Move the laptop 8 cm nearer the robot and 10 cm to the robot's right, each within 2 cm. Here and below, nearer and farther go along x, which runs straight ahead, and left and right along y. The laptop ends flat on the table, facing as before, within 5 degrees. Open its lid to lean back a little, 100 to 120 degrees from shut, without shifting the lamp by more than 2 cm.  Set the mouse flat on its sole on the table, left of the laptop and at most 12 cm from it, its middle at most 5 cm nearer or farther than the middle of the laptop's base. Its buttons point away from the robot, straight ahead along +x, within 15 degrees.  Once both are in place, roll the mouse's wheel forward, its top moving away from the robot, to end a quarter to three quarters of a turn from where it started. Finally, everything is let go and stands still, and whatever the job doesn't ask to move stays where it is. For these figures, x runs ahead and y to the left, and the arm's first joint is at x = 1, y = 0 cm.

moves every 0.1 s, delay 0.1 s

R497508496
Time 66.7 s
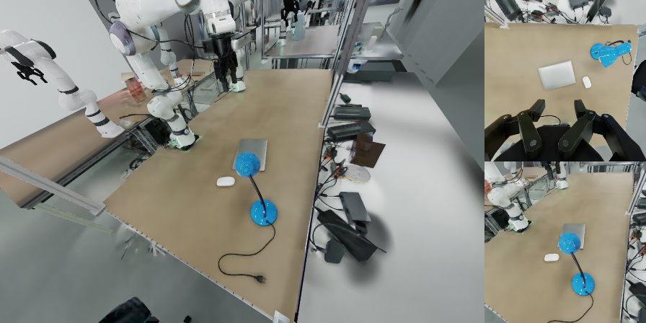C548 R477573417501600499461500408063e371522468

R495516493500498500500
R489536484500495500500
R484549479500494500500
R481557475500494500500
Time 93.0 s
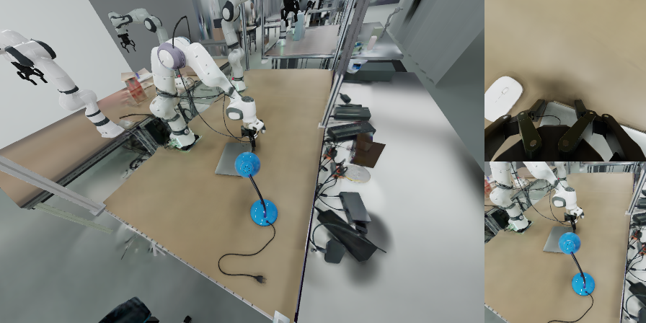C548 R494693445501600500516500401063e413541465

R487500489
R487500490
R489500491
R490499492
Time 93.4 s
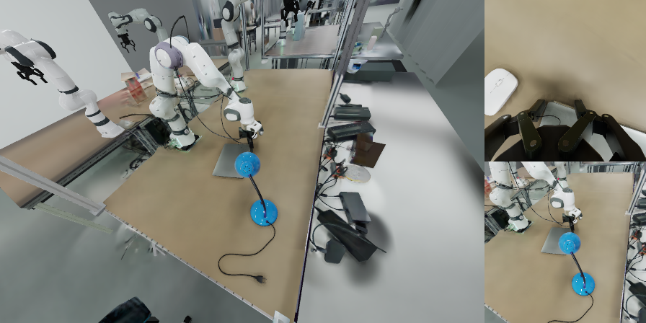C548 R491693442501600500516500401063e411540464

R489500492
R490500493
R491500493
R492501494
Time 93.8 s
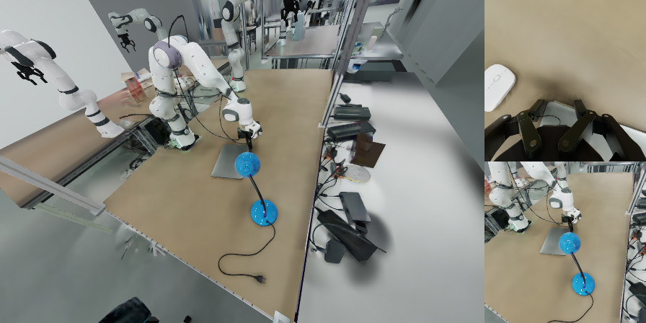C548 R489693441501600500516500401063e410540463

R493501494
R494501495
R494501495
R494501495
R494501495
R494501495
R494501495
R494501495
R497499498
R499497500
R499490500
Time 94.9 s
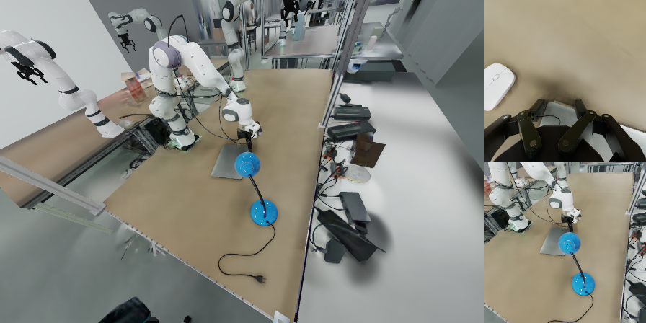C548 R489693440501600500516500401063e409539463

R499483500
R499479499
R498480500
R480482493499485499500
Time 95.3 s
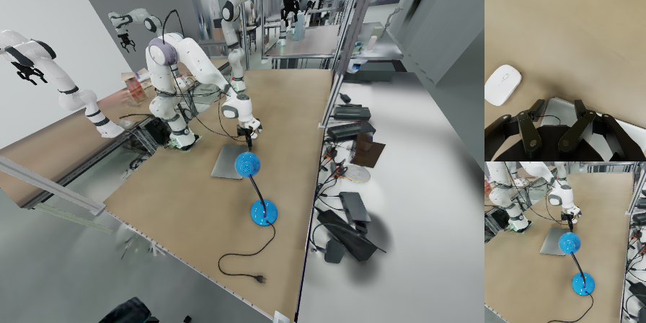C548 R489685440501600500516500401063e404535464

R462484486498471496500
R450490480498468494500
R452496481497467493500
R457500484496467494500
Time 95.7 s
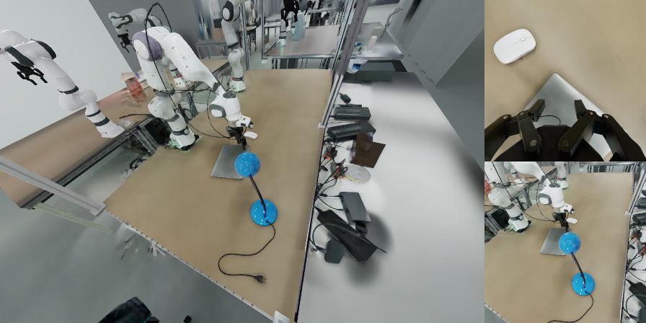C548 R472681433508600498559494420063e391529463

R457499484495467494500
R455498483495467494500
R455498483494467494500
R454502483494469495500
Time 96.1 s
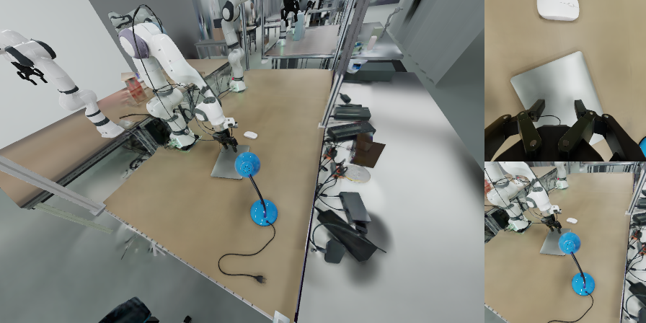C548 R455680426516599497587484454063e382525463

R449505480493469495500e488496506
R451511481494477496500e498500501
R455517483495484497500
R462517487497490499500
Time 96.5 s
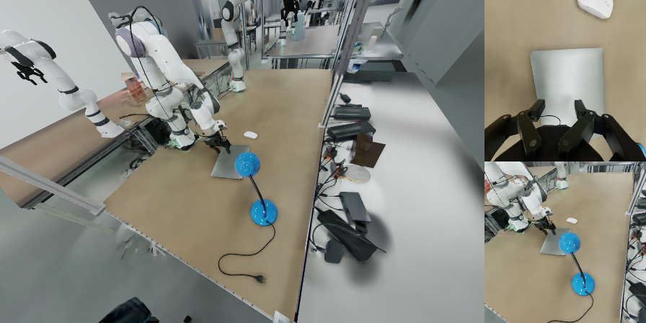C548 R444682421521598496594478475063e380524463

R470516491498494500500e509504489
R485509495499497500500
hold
R504499502
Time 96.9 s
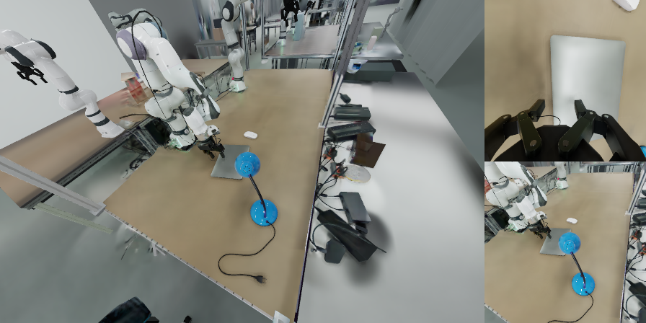C548 R436686418521598496596479481063e382525461

hold
hold
hold
hold
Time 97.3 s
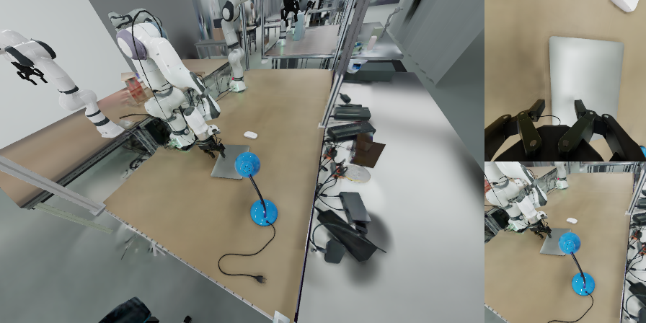C548 R436686419521598496596479481063e382525461

hold
R502502499
R503504497
R503507496
R502507497
R501506499
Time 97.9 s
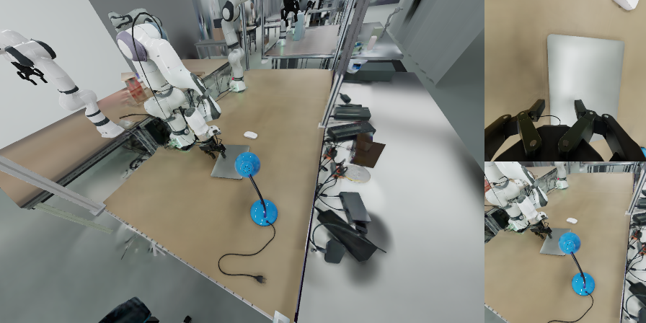C548 R437688418521598496596479481063e382526458

R501507500
R500506500
R500505500
R501503500
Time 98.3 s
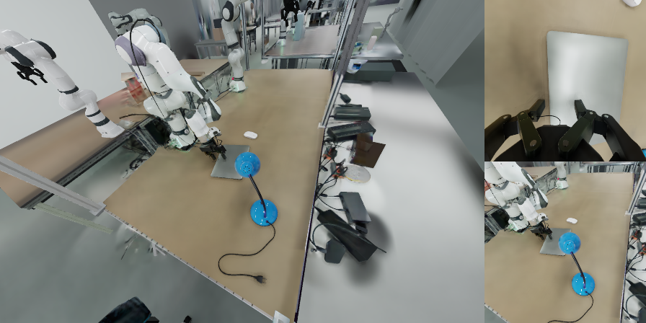C548 R437690417521598496596478481063e382528452

R501503501
R500504500
R501503499
R501502500
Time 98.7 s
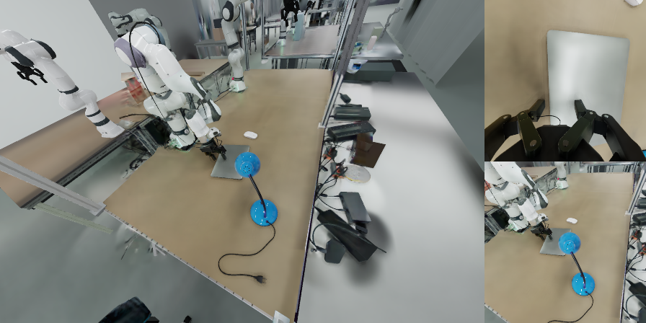C548 R437691417522598496596478481063e382528450

hold
R500502500
R500502500
R500503500
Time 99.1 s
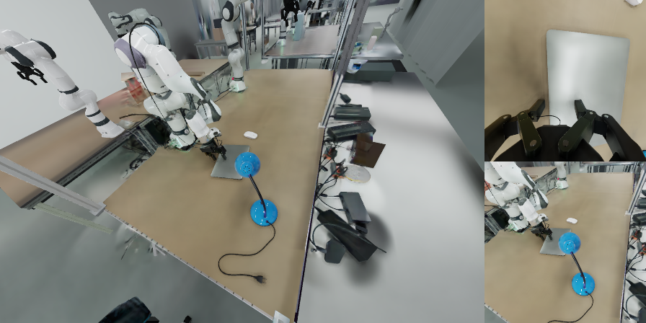C548 R437691418522598496596478481063e382529449

hold
Re494500495
R501501500e494500495
R498503501
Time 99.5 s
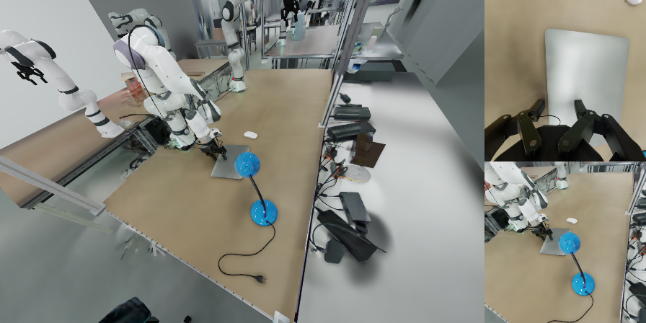C548 R438692417522598496596478481063e382529448

R500502501
R500500500500500500500
hold
hold
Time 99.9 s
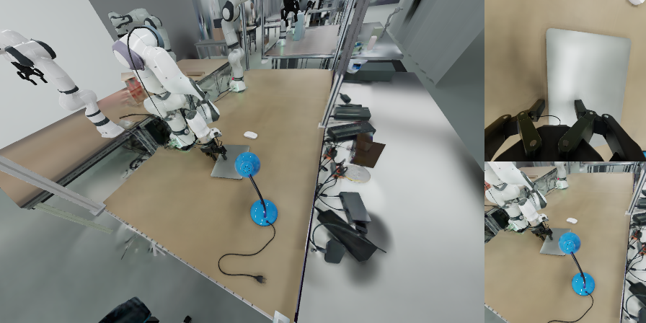C548 R438692417522597495596478482063e381529447

hold
hold
hold
hold
hold
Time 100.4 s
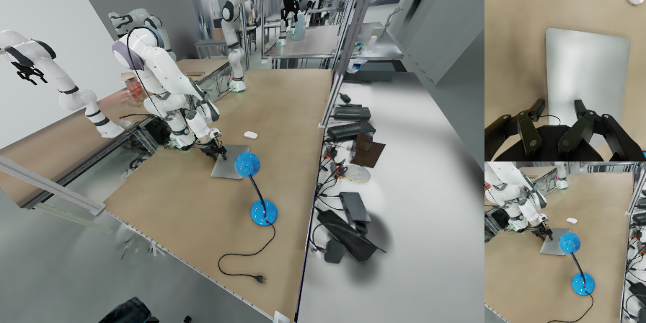C548 R438692417522597495596478482063e381529447

hold
R499499500
R499498500
R501499500
R503500500500501500500
R505500499
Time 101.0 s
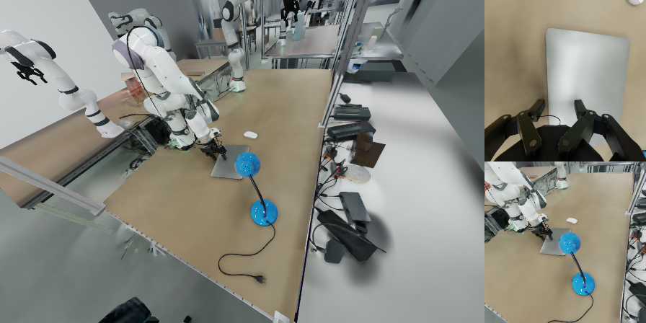C548 R438691417522598495596478481063e381529448

R505500499
R504500499e498501497
R504500499e498501497
R504499499
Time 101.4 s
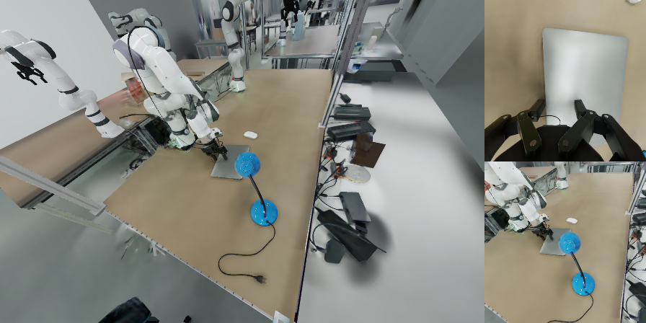C548 R439691417521598496596478481063e382529448

R505498499
R506496499
R508494498
R510491498
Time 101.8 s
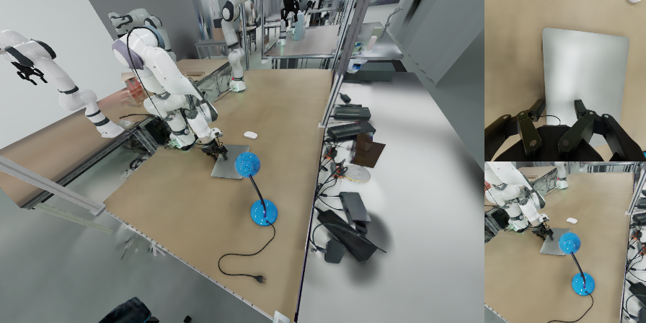C548 R439691417521598496596479481063e381528449

R511489497
R511487497
R510487498
R509488498
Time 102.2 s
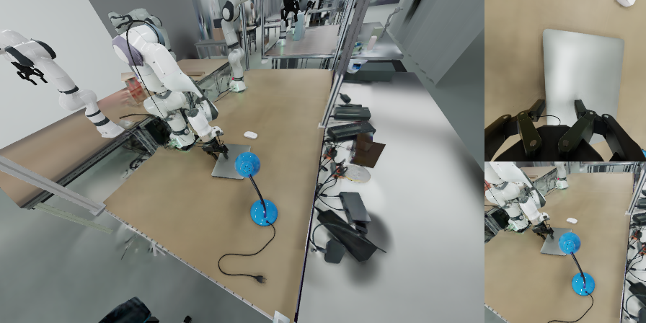C548 R442687416521598495596478481063e381527453

R506490500
R500496500
hold
hold
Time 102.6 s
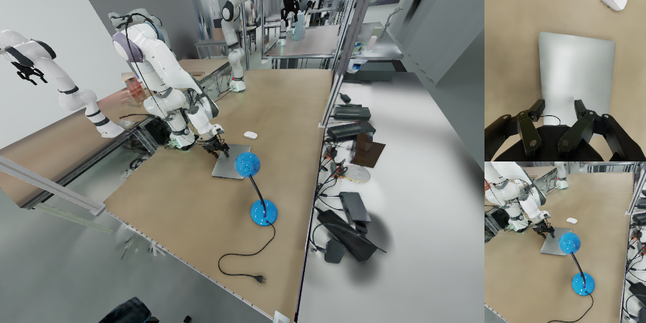C548 R444685416522598495596478481063e379526457

hold
R493500503
R485500505
R488504503
R498508500
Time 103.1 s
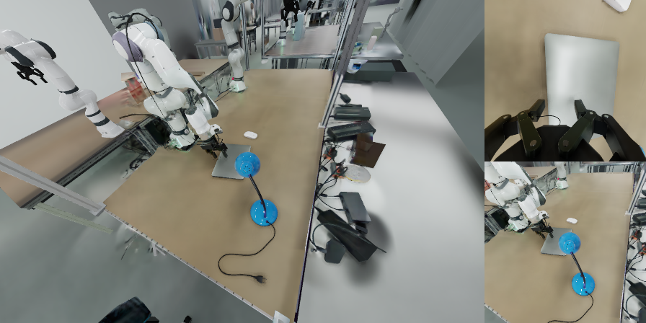C548 R440685417521598496596478481063e379526457

R503513499
R501514498
R503508498
R505503499
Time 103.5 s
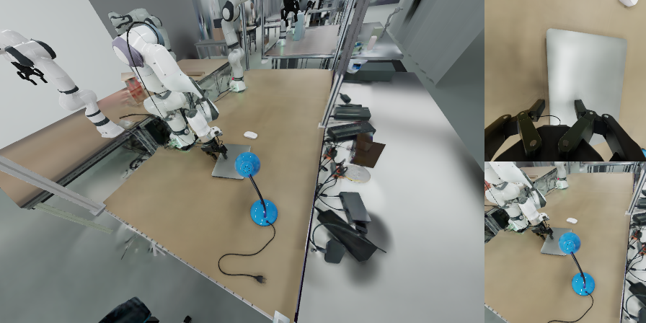C548 R440690417522598495596478481063e381528450

R506500499
R505500498
R505500498
R504500499
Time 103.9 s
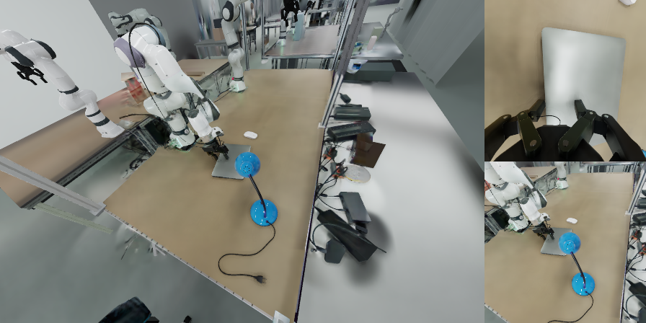C548 R442690417521598495596478481063e382528450

R505497499
R506494498
R507491498
R508488498
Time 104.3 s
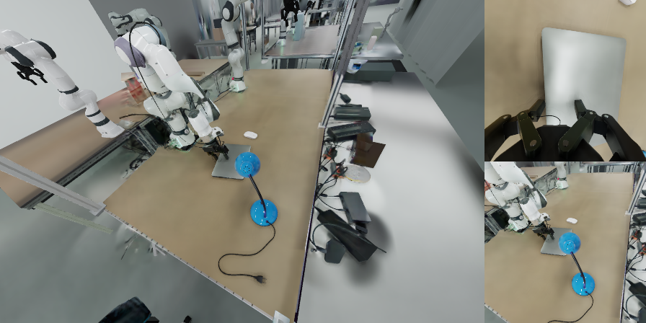C548 R442689417521598496596479481063e382528452

R509486498
R508485498
R507483498
R507483498
